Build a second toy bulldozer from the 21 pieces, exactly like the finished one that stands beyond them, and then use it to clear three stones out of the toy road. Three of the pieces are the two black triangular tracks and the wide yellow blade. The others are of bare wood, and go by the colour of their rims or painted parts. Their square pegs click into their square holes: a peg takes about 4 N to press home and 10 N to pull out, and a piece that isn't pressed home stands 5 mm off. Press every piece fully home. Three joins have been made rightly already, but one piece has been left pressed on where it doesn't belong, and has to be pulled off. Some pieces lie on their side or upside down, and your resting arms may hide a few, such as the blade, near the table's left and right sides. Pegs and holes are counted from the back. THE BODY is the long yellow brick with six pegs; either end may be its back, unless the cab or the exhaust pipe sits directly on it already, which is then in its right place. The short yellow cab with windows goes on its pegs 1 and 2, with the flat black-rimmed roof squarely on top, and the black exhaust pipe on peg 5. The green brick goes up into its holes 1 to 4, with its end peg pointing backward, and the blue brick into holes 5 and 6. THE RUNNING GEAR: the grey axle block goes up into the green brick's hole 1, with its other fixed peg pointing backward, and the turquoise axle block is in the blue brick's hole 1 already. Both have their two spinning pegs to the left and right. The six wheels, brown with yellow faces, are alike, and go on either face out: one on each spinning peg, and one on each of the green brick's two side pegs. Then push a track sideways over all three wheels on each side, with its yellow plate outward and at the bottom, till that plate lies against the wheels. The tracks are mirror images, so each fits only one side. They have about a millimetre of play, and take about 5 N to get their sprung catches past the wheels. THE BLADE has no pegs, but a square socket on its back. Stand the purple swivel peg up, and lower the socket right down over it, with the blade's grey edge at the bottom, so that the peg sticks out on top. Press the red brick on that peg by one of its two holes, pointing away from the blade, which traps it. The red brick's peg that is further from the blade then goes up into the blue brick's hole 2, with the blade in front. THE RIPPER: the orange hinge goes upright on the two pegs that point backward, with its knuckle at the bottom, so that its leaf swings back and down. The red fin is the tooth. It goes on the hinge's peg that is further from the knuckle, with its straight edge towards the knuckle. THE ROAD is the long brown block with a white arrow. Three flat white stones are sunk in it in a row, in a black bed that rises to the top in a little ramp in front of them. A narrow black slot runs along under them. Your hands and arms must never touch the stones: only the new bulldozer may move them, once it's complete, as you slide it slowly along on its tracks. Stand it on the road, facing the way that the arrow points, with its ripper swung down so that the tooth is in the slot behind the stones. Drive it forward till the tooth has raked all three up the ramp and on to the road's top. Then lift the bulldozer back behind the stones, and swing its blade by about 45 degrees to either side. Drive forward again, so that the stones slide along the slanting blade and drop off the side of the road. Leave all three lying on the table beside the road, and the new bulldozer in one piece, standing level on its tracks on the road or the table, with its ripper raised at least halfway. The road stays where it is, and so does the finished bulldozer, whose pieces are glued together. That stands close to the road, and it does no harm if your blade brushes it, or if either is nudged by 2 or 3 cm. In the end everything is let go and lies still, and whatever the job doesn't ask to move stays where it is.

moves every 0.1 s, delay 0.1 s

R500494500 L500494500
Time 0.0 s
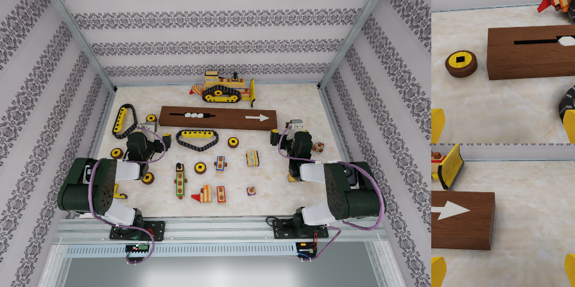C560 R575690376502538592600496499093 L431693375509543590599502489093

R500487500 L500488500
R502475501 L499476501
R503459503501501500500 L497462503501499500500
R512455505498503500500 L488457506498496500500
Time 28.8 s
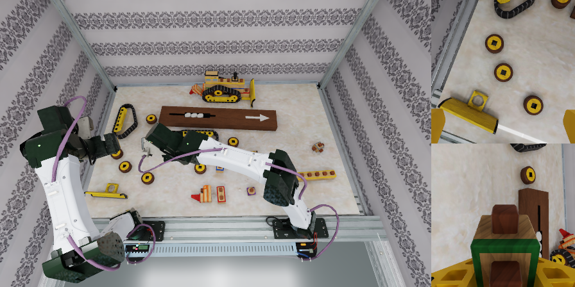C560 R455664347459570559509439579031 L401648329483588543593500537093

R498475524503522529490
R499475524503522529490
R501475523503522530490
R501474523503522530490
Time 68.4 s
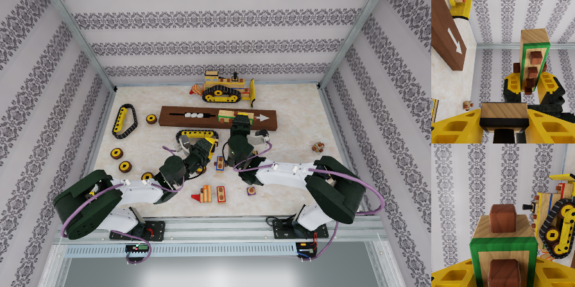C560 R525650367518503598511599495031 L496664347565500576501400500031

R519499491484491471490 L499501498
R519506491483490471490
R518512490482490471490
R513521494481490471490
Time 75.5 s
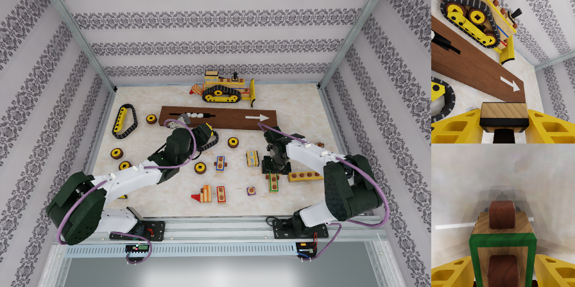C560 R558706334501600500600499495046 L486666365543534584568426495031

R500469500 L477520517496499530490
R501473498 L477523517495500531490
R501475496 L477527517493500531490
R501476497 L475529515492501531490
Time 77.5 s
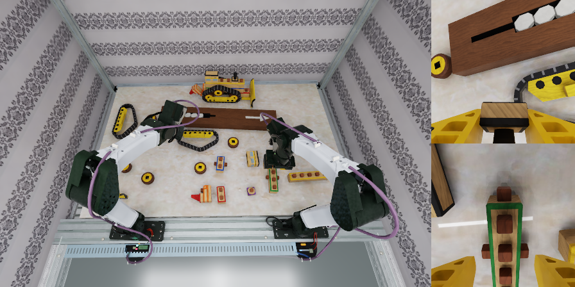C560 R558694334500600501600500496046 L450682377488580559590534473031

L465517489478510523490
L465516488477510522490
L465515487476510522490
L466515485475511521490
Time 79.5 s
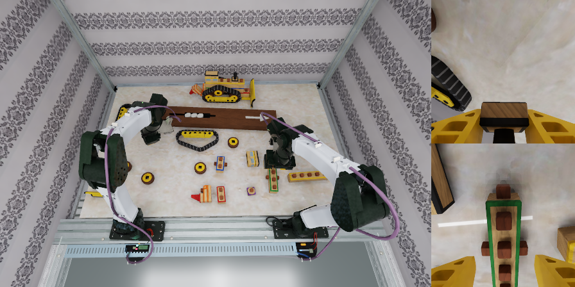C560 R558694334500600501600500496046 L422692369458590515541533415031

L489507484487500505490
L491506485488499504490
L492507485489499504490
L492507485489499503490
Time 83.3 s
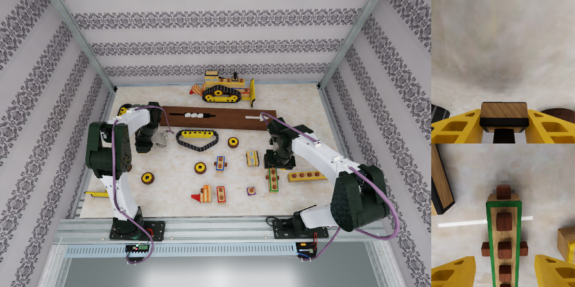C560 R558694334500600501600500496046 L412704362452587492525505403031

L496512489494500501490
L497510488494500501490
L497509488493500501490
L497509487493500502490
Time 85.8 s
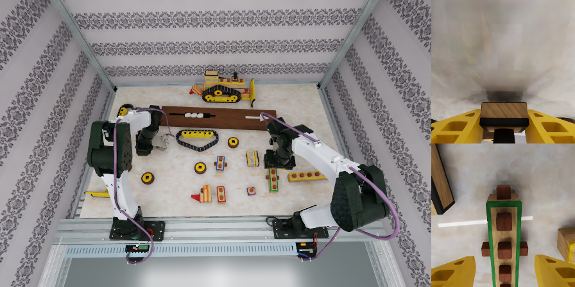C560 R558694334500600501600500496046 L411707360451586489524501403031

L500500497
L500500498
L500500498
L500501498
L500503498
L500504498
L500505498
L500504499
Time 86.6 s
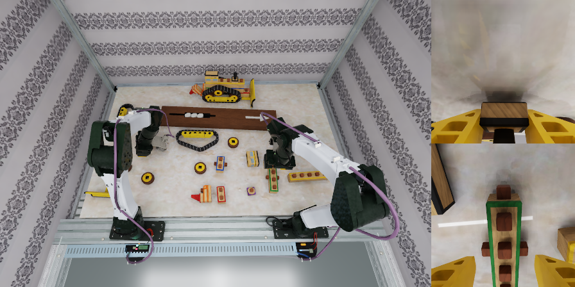C560 R558694334500600501600500496046 L411708359451586487524500403031

L500503500
L500502501501499500516
L500502501501499500516
L500502501501499500514
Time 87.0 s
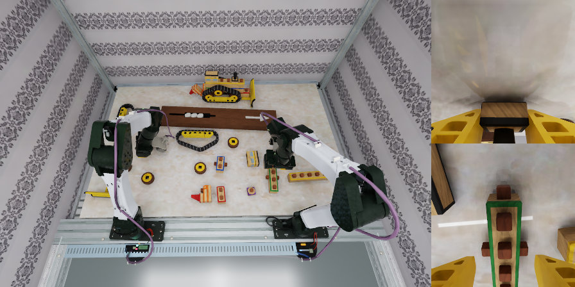C560 R558694334500600501600500496046 L411708359451586487524499403045

L500501501
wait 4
L504494502
L507487503
L514474504
L520460506501500499500
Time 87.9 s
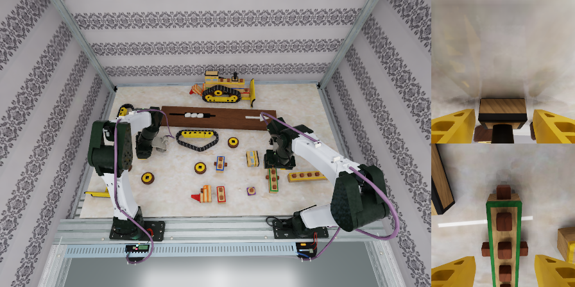C560 R558694334500600501600500496046 L411707358451586485525498403045

L530453502505499492500
L539452493507498485500
L544454483509497479500
L546454482511496475500
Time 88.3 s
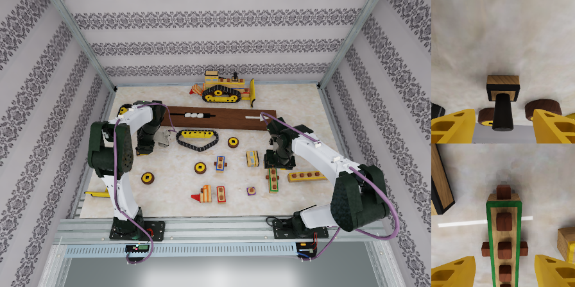C560 R558694334500600501600500496046 L417699359455588488526500403045

L547463480510497473500
L548475477508498472500
L549486475507499472500
L551491477508500471500
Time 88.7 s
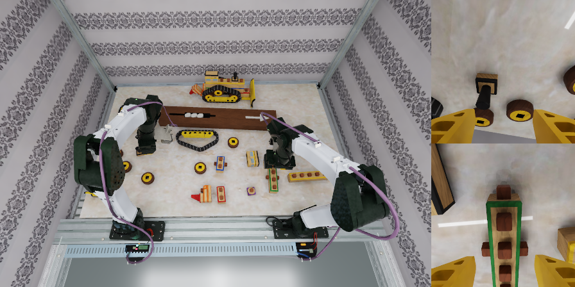C560 R558694334500600501600500496046 L428689353476597495529502404045

L552492482510500470540
L554492489513500468540
L554490492515501468528
L555489492515501467508
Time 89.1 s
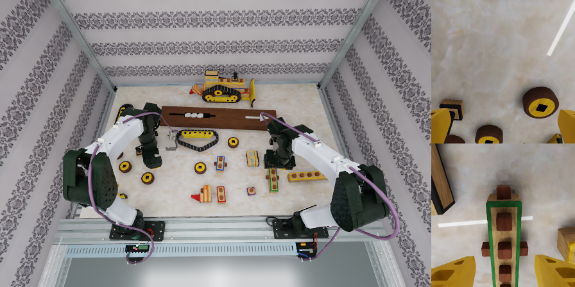C560 R558694334500600501600500496046 L438690343499600498531498405088

L555486492515502467500
L555485492515503466500
L554483491514505466500
L553481490514506466500
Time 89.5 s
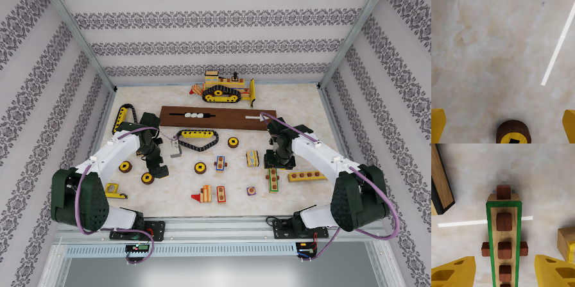C560 R558694334500600501600500496046 L448691336522597504530497405092

L552479489513507466500
L551477487513507466500
L549478486513508465500
L547478484512509465500
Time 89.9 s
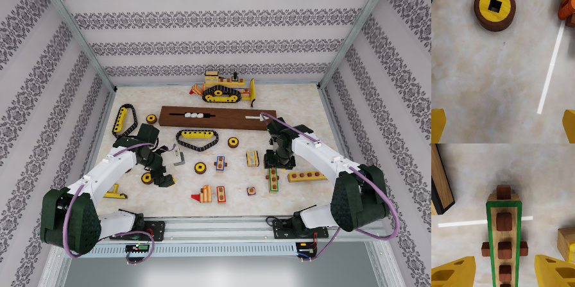C560 R558694334500600501600500496046 L457691328544589508525496403092

L545484483512510465500
L544489483512512465500
L542496480512513466500
L539497480513513466500
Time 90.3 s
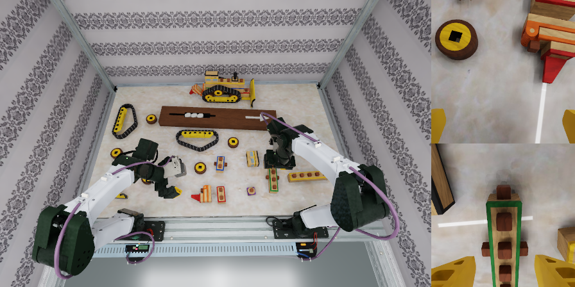C560 R558694334500600501600500496046 L465696318564577506519492402092

L533489490513511471500
L532484494514510473500
L531482497515510475500
L529485492513510477500
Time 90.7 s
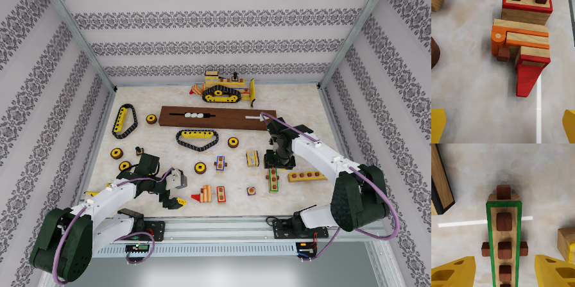C560 R558694334500600501600500496046 L470702311576565503512492401092

L529484497512508480500
L529480504512507483500
L528479507511506485500
L525481507509505487500
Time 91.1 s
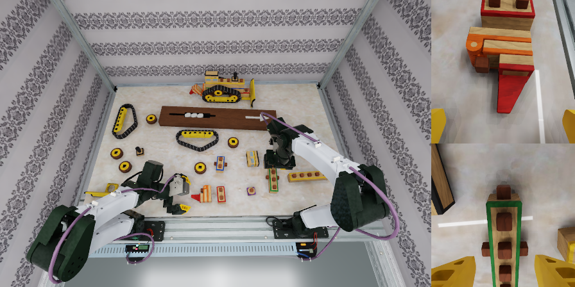C560 R558694334500600501600500496046 L474704308580560502508494400092

L523483506508504488500
L521484506508503489500
L521485507508503490500
L520485507508503491500
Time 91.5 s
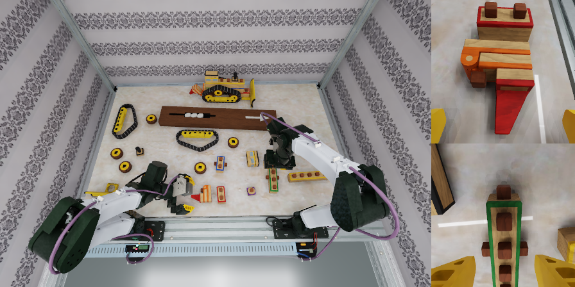C560 R558694334500600501600500496046 L477705308582557502506494400092

L517484508508503491500
L514482507508502491500
L513482506508503491500
L512483505508503492500
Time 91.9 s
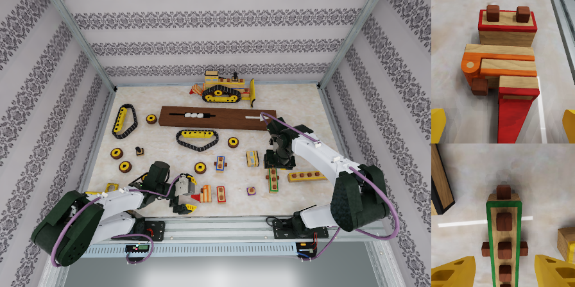C560 R558694334500600501600500496046 L479705309583556502507494400092

L512483504508504492500
L511483504507504492500
L511483503507504492500
L511483503507504492500
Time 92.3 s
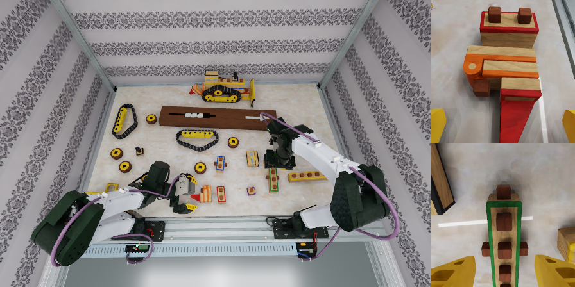C560 R558694334500600501600500496046 L479705309583556503507495400092

L511483503507504492500
L511483503507504492500
L511483503507504492500
L510484503506503493500
L508486502505503493500
L506488501504502495500
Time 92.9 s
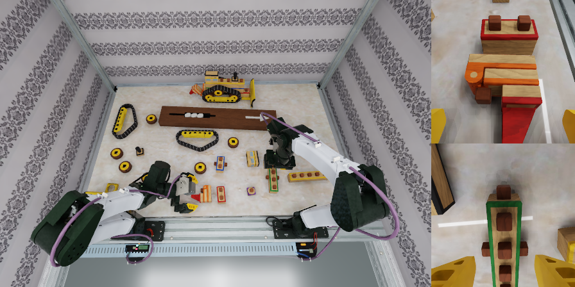C560 R558694334500600501600500496046 L480703310584554504506498400092

L505490501503502496500
L504492500503502496500
L504493500502502496500
L504493500502502496500
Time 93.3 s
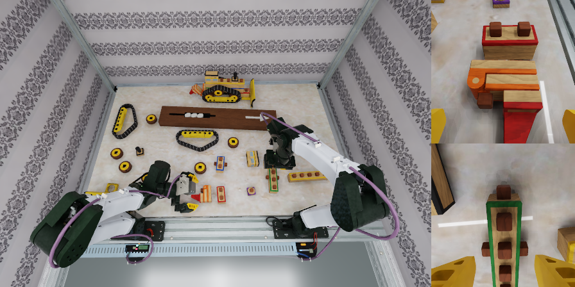C560 R558694334500600501600500496046 L481702310585553504505499400092

L503493500502502497500
L503494499502502497500
L503494499501502497500
L503494499501502497500
L503494499502502497500
L503494499501502497500
L503494499501502497500
L507497501502501497500
L511499503502500498500
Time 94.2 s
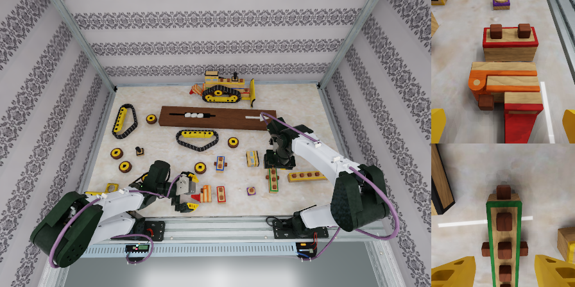C560 R558694334500600501600500496046 L481702310585552504505500400092

L514501503
L514503506502498498500
L515502508503497498500
L516502509504496498500
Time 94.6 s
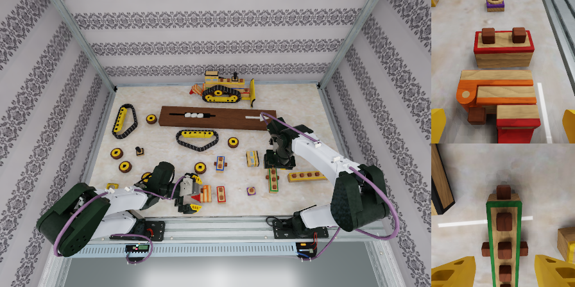C560 R558694334500600501600500496046 L485704309585552501503498400092

L518499512505497497500
L519498514506497497500
L515496514506497497500
L516494514506497496500
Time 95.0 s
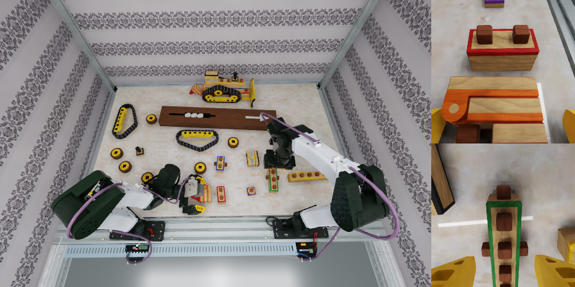C560 R558694334500600501600500496046 L488707309585553501503497400092

L516492515506497495500
L516494514505497496500
L515493514506498496500
L512493513505498497500
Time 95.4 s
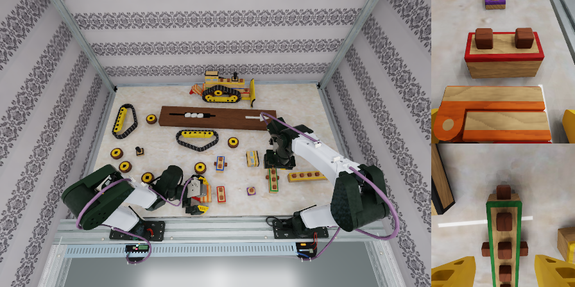C560 R558694334500600501600500496046 L491708309586552503504498400092

L510493512505498497500
L507494509503498498500
L505495506503499498500
L504495505
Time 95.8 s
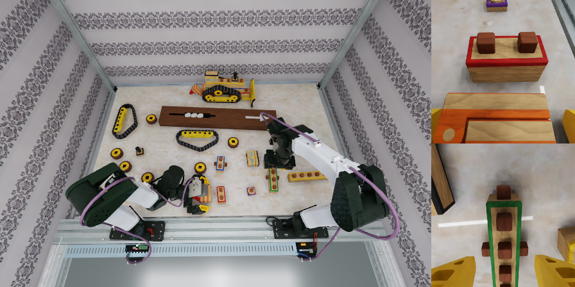C560 R558694334500600501600500496046 L492708310586551503505498400092

L504495505
L504495505
L503496505
L503495505
L503496505
L503497504
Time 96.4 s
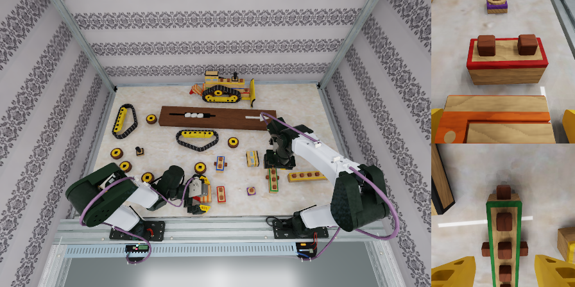C560 R558694334500600501600500496046 L492708310586551503505499400092

L503497504
L502497504
L502497504
L502497504
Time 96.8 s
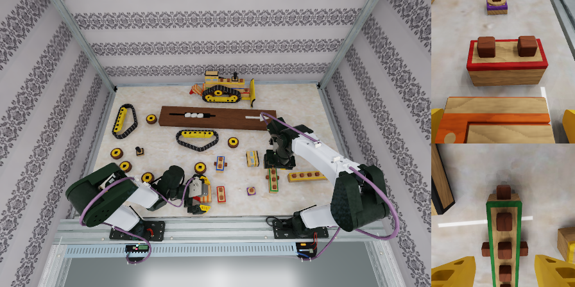C560 R558694334500600501600500496046 L492708310586551504505499400092

L502498504
L502497504
L502497504
L502497504
L502498504
L502498504
L502498504
L501498503
L501498503
L501498503
L501498503
L501498503
L501498503
L501499503
L501499503
L501498503
L501499503
L501499503
L501499503
L501499503
L501499503
L501499502
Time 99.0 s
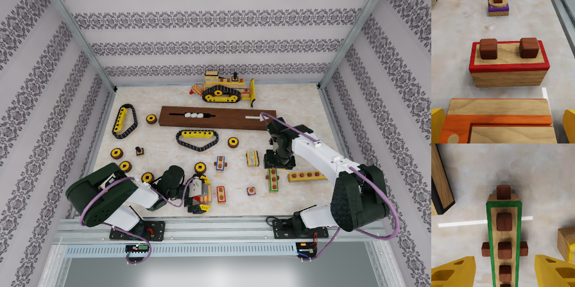C560 R558694334500600501600500496046 L493707310586550504505500400092

L501499502
hold
hold
hold
L501500501499500500460
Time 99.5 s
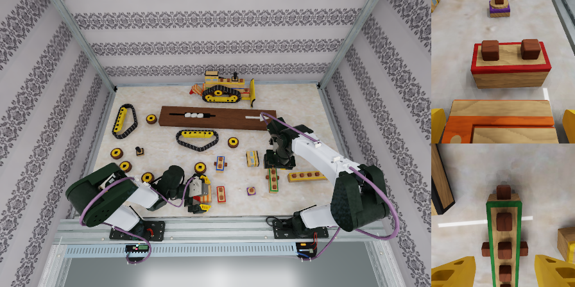C560 R558694334500600501600500496046 L493707311586550505505501400092

L501500501499500500460
L501500501499500500460
L501500501499500500460
L501499501499500500460
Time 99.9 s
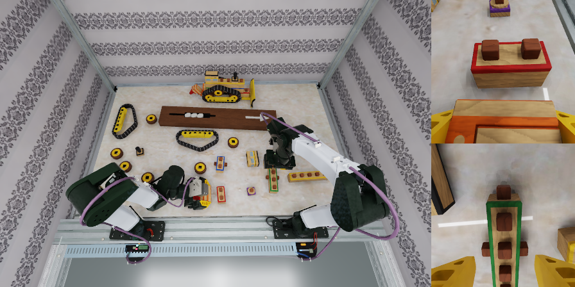C560 R558694334500600501600500496046 L493707311586550505505501400063

L501499500499500500460
hold
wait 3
L500496500
L500492500
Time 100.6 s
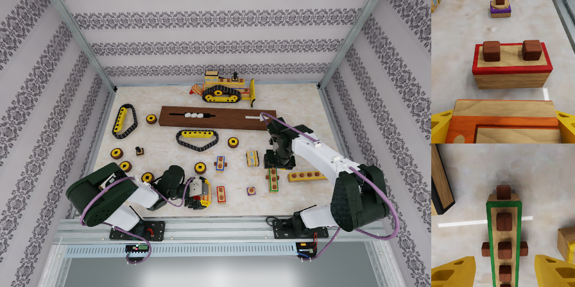C560 R558694334500600501600500496046 L493707311586550505505500400063

L500483500
L500474500
L500468501497499501490
L498468502494497503490
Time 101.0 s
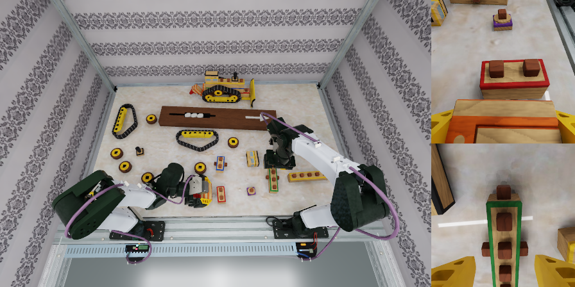C560 R558694334500600501600500496046 L494700312587548506506503400063

L494478505486493506490
L491487508480489508490
L488494511476485509490
L487494512475484509490
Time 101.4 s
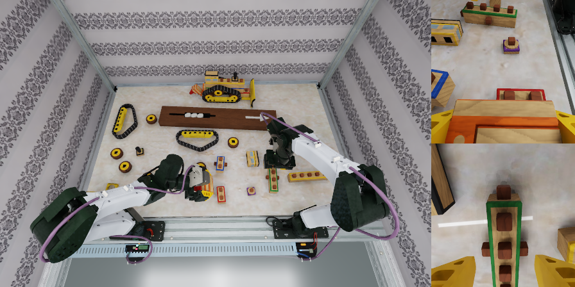C560 R558694334500600501600500496046 L495690316587549507512495401063

L487490513477483507490
L487487514478483506490
L486486512478482506490
L485485511478482506490
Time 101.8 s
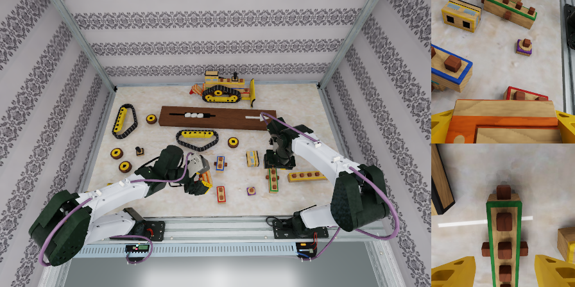C560 R558694334500600501600500496046 L492686321582557510530473409063

L485488510478482505490
L484491510479482505490
L484497509479482505490
L485501510479482505490
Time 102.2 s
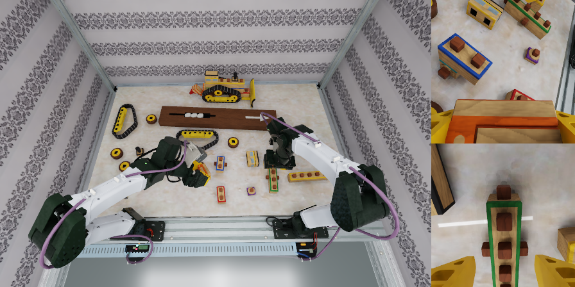C560 R558694334500600501600500496046 L489682326578561512546457422063

L485503511479481505490
L485506512479481505490
L485506512479481505490
L485506512479481504490
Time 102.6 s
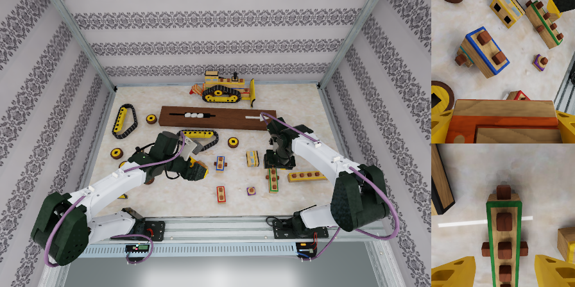C560 R558694334500600501600500496046 L485682330574566514559446440063

L485505512479480504490
L485505511480480504490
L485505510480480504490
L484505510480480504490
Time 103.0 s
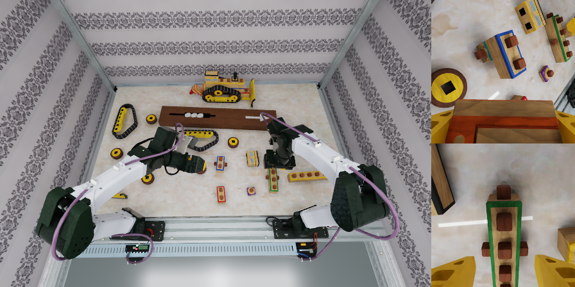C560 R558694334500600501600500496046 L482683334570570515570438463063

L483505510480480504490
L483505510480480503490
L483505508480480503490
L482506508479480503490
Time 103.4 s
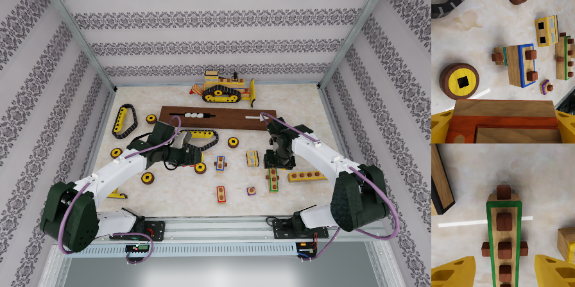C560 R558694334500600501600500496046 L478683338566573516575435489063

L482505507479480504490
L482505507480480504490
L482505505480480504490
L481506504480479503490
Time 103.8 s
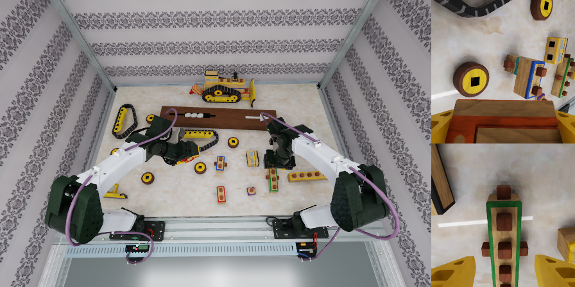C560 R558694334500600501600500496046 L474684342562577516576436514063

L480506504479479503490
L480506503479479503490
L481505503480479504490
L481505502480479504490
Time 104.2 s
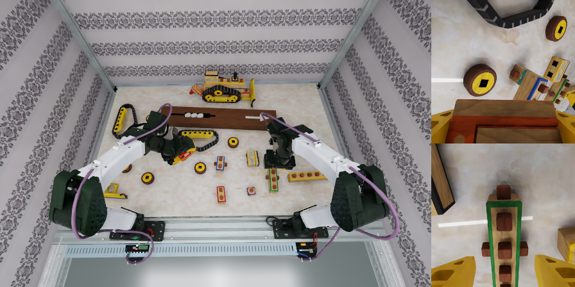C560 R558694334500600501600500496046 L469684345558580515571441539063

L480505501479479504490
L479506501479479503490
L479507499479479503490
L479507498479479503490
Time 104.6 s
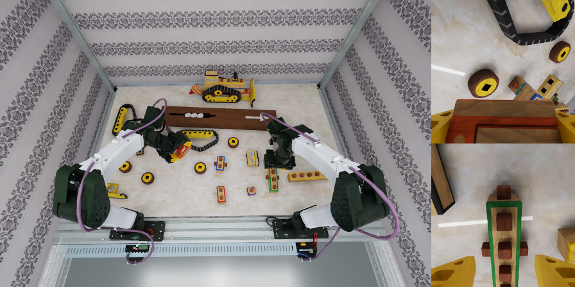C560 R558694334500600501600500496046 L465684347555582514562448558063

L480508497479479504490
L479510498479478504490
L480514496480479504490
L481516495481481503490
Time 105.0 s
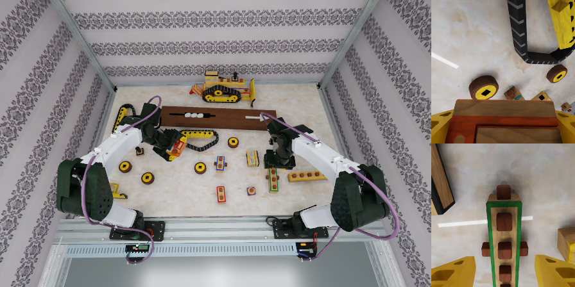C560 R558694334500600501600500496046 L460686350552585512547460579063

L484516494483484503490
L488512493487489503490
L489510493488491503490
L489509493489492502490
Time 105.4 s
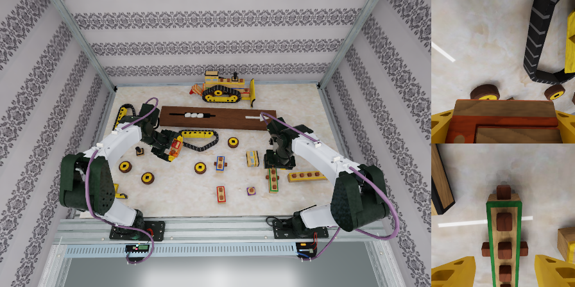C560 R558694334500600501600500496046 L458689350550586511537468587063

L488510493488491502490
L488511493488491502490
L489511492488491503490
L490509492490493503490
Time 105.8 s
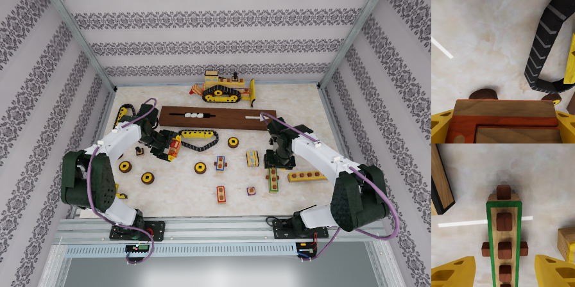C560 R558694334500600501600500496046 L456691351549587509530473592063

L492506492492495502490
L493505491493497502490
L493504491493498502490
L494505491493498502490
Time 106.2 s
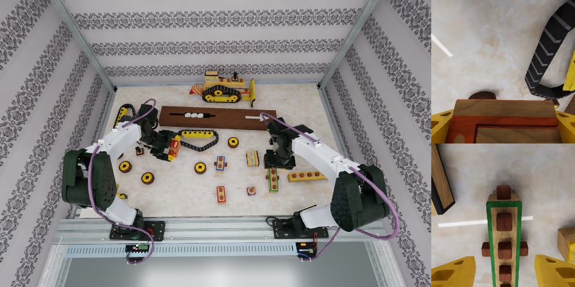C560 R558694334500600501600500496046 L455691351548587509527475593063

L494505491494498502490
L494505491494499502490
L494504491494499502490
L494504491494499502490
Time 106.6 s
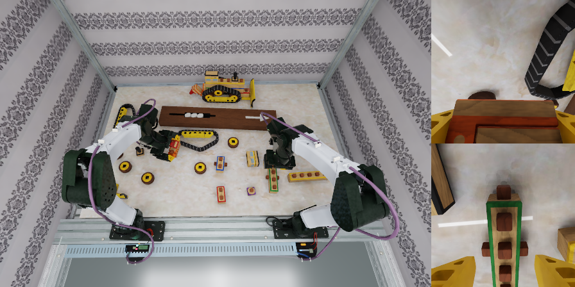C560 R558694334500600501600500496046 L455691351548587509527475593063

L494505491494499502490
L494505491494499502490
L494504491494499502490
L494504491494499502490
L494504491494499502490
L494504491494499502490
L494504491494499502490
L494504491494499502490
L496503493496500501490
L498502495
